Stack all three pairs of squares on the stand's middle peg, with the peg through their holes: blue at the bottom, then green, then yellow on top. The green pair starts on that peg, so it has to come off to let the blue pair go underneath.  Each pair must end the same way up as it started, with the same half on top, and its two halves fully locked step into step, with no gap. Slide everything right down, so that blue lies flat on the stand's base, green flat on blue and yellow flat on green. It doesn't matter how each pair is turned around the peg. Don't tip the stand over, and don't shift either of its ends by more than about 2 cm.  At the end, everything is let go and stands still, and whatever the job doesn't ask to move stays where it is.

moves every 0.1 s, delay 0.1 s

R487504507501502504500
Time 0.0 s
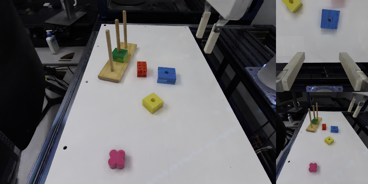C546 R550564362495600499501501600078e657441363

R474508514501504508500
R469510517501505509500
R464514521502507509500
R460516524502507510500
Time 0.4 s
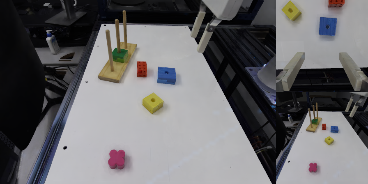C546 R545565364488599500504501600078e654440362

R455516525503508511500
R462513521503506509500
R461513522503506509500
R458512522503507510500
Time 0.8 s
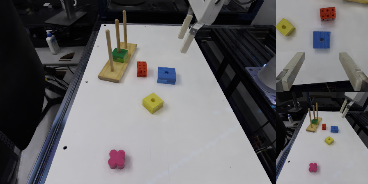C546 R535570370478598502510500600078e643439362

R453512524503508512500
R461511520502506509500
R460513519502506509500
R457513520502506510500
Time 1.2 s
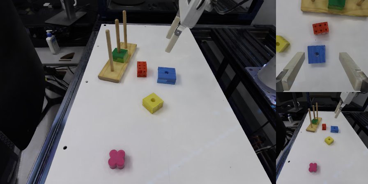C546 R525573376468595506516499599078e632439363

R452513522502507512500
R461512518501506510500
R462512516500505508500e454512523
R469510513499504506500
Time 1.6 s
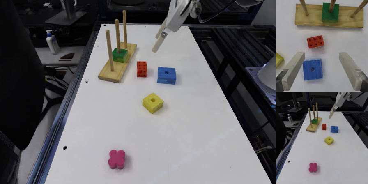C546 R515576381460591511522498598078e620440366

R465510514499504507500
R470507512500502506500
R466509513500503507500
R470508509500502505500
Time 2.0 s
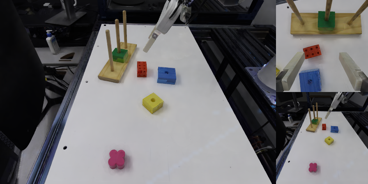C546 R508579386456589513526499597078e611443371

R474507506499502504500
R468510508499500503500
R463513512
R460514515e462521504
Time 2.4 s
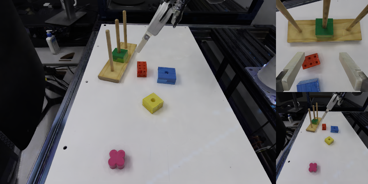C546 R502581389453587515528499596078e603447372

R462514514e466520506
R467516511
R473516508
R478514505
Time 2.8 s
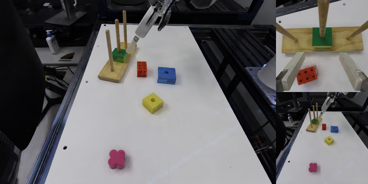C546 R493585393453587515528499596078e595451374

R480512505
R483509504
R484507503
R485506502
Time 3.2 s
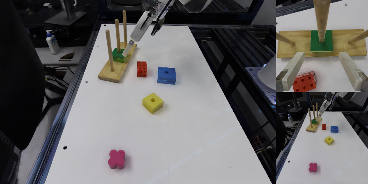C546 R489589394453587514528499596078e589455375

R486505501
R486505501
R488504501
R490502500
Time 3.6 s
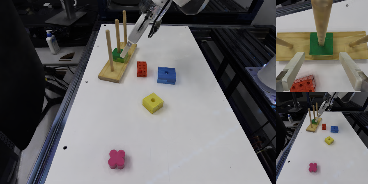C546 R487591395453587514527499596078e587457375

R492500499
R493499499
R494498499
R494498499
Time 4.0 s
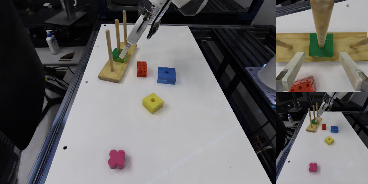C546 R486592395453587514526499596078e586458375

R495499499
R496500499
R498500499
hold
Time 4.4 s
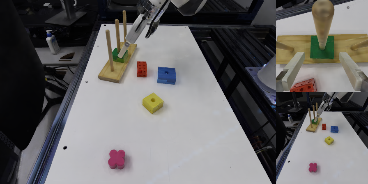C546 R485592395452587513527500596078e585458374

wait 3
R496507502
R493512503
R491516503
R490518503
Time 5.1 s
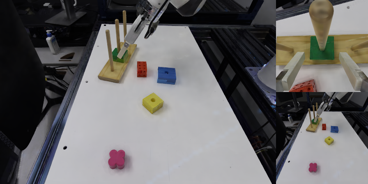C546 R484593396452587513527501596078e583460374

R490517501
R490514501
R491512501
R492510502
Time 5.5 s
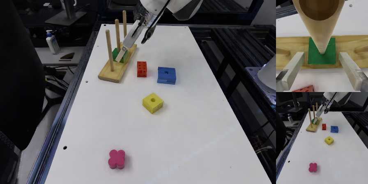C546 R482597396452587513527501596078e579464371

R493509503
R494508503
R496506502
R498504501
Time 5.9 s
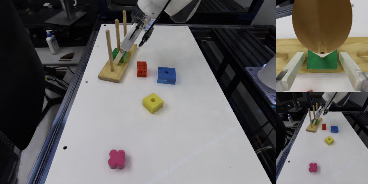C546 R480600397452587513527501596078e576467370

R499502501
hold
hold
hold
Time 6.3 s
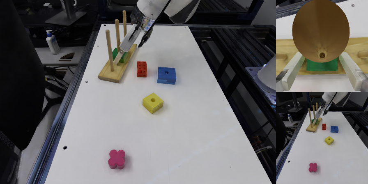C546 R480600397452587513527501596078e575467370

R500501500501500500460
R500501500500500500460
R501501499500500500460e500500499
R501502499500500499460
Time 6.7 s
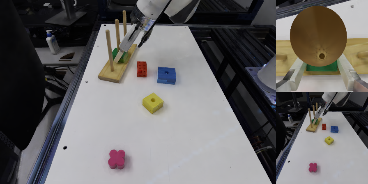C546 R479600397452587513528500596059e575468369

R502502500500499499460
R503501500501499499460e501499502
R504493500e509491513
R504485500
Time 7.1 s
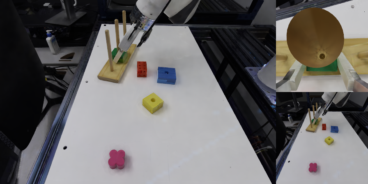C546 R479600397451586513528501596059e576467370

R503477500
R504469501
R506457503
R508449505
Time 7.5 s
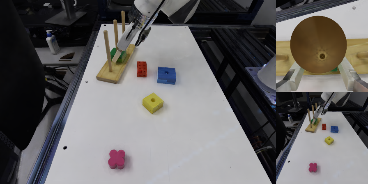C546 R478598396452587513528501596059e579465377

R510445504
R511444503
R512445503
R513446503
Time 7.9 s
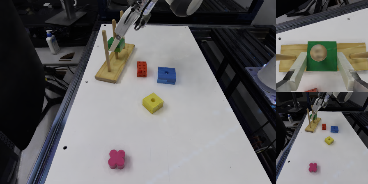C546 R476585396451586512528503596059e589458384

R513448503
R513449503503500499490
R513450503503500498490
R513450504503499498490
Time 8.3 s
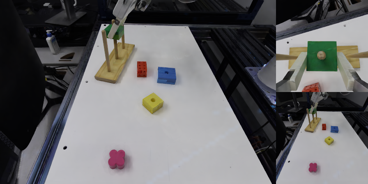C546 R476572396451586511528503596059e598451384

R513450504503499498490
R513450504504499499490
R514463504504500499490
R514476504505500498490
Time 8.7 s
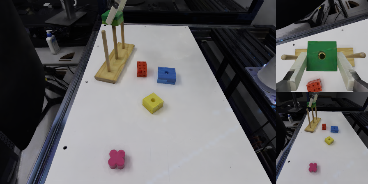C546 R476559396451586510527504596059e605447381

R513488504504500498490
R511493503503500498490
R510494504503500498490
R509493504503499499490
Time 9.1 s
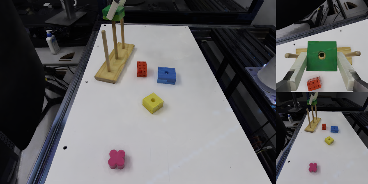C546 R478556396451586511528503596059e608445378

R507493504503500499490
R506493503
R504495501
R502498500
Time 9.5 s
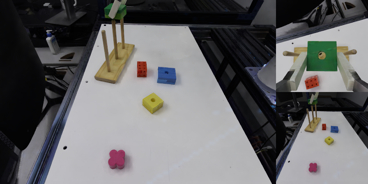C546 R479555397452587513527501596059e609444377

R500500499
hold
R498502500
R498501500
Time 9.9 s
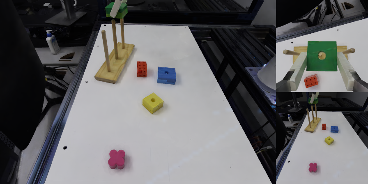C546 R480554397452587514528500596059e610444376

R498501500
R498501500
R498501500
R498501500
R498501500
R497501499
R497501499
R497501499
R497501499
R497501499
R497501499
R497500500
R497499500
R498499500
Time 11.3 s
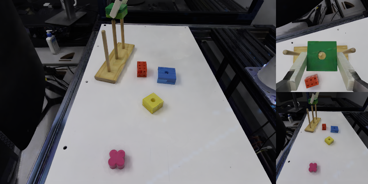C546 R480555397452587514528500596059e610444376

hold
hold
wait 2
R512497503500494500490
R514497504500493500490
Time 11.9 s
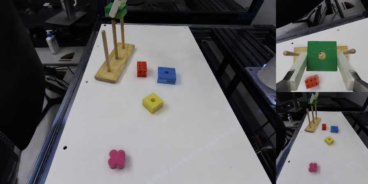C546 R480554397452587513528501596059e610444377

R523495507501489500490
R528495510503490500490
R530495510504491500490
R535495512505491499490
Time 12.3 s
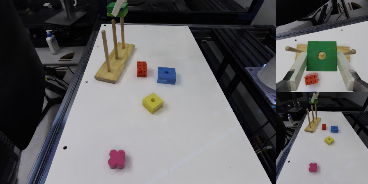C546 R482554398450587505519505598059e612443376

R535496510505491500490
R542496512506489499490
R538497511506490498490
R541496510506489498490
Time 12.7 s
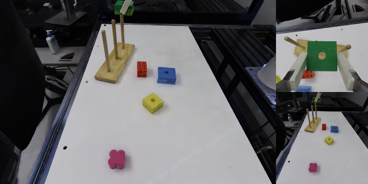C546 R488553400448586500509505599059e615442370

R546498512505486498490
R553500513504483498490
R553501512504483499490
R553506510503482499490
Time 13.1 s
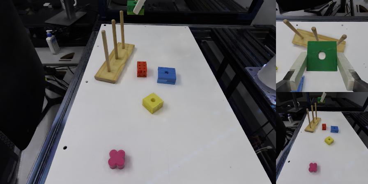C546 R498554404450586495495503600059e619440363

R553511506503480500490
R549514503502481500490
R544522501502481500490
R539528499502480501490
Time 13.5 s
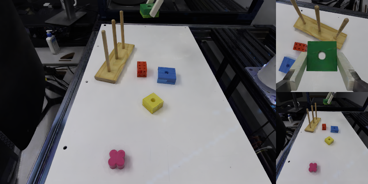C546 R511558407452587487477501597059e623440360

R533529496501481501490
R526536494500481501490
R519542493499480501490
R513543492499481501490
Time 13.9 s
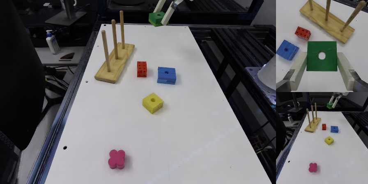C546 R520567408455587481459499591059e622440364

R509547491498481501490
R505549492498480501490
R501546494499481502490
R499547495500480502490
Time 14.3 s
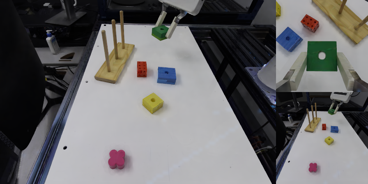C546 R524579405460587471442501582059e617442374

R499549496501479501490
R499547496501480500490
R499548495501480500490
R499549493501479501490
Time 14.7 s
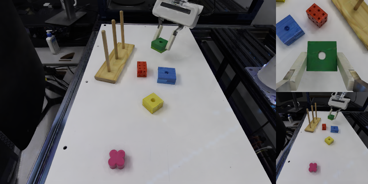C546 R524593403466586463429501570059e610447387

R500546493501480501490
R499513492501477501490
R497480492501474501490
R497477494501480501490
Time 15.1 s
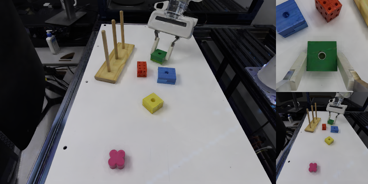C546 R524603401474586457416502555059e604454397

R499483496502487501490
R506497497502493500490
R510506496501495499490
R510510497501496499490
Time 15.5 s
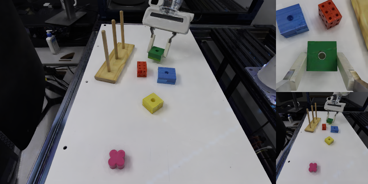C546 R521600400477586455411500545059e603453396

R510512498501496499490
R509513498501496499490
R507514499502496500490
R506513499502496500490
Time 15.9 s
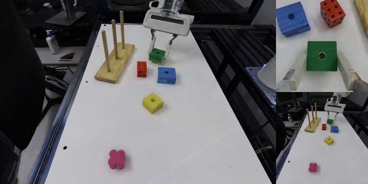C546 R522602399478586454411501545059e603454397

R505510500502496500490
R504506500502496500490
R503503501502496501490
R503501501502496501490
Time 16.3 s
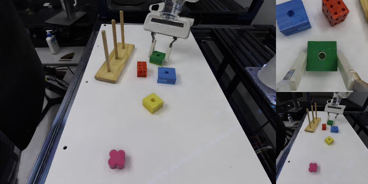C546 R523605399478586454410501545059e602456399

R503501501502497501490
R503501501502497500490
R503501501501497500490
R503501500
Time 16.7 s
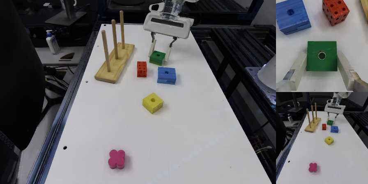C546 R523605399479586454410500543059e602456399

R502501500
R502501499
hold
hold
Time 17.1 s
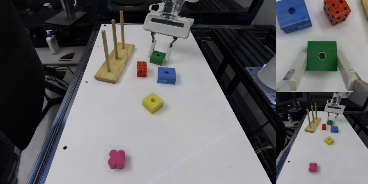C546 R523605399479587454409500542059e602456399

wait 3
R501500499500500500518
R501500499500500500518
R501500499500500500516
hold
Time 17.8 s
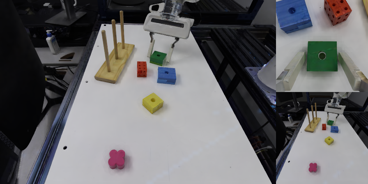C546 R524605399479587454409500541075e602456399

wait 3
R504483508
R507468516
R511455505501496500500
R515446491502492499500
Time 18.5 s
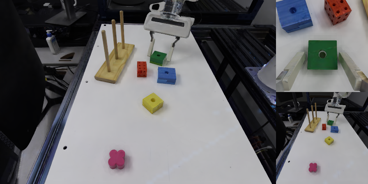C546 R524603400479586454409500541076e603454397

R516452472504487499500
R517464458506483498500
R516477460506485497500
R514487458506485497500
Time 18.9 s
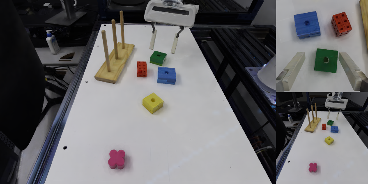C546 R526592394485588454404498528076e608448388

R512492462505486497500
R511494465505487497500
R508494477504492498500
R506499484503497498500
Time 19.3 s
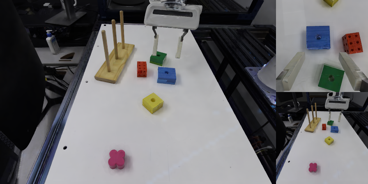C546 R528591382494590456401499512076e608446382

R505504490
R504507492
R502509492502502499500
R500509492
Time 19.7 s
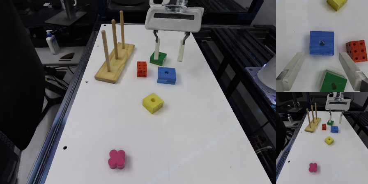C546 R530592378496590457400499509076e608446381

R498509492
R497509492501503499500
R496509492500503499500
R496510492500503499500
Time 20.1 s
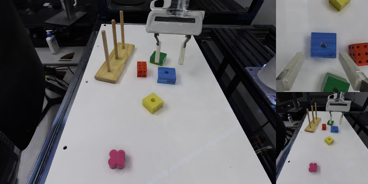C546 R530594376496590458400500508076e607446381

R496507494500503500500
R496505496500504500500
R496503497501504500500
R496501498501504500500
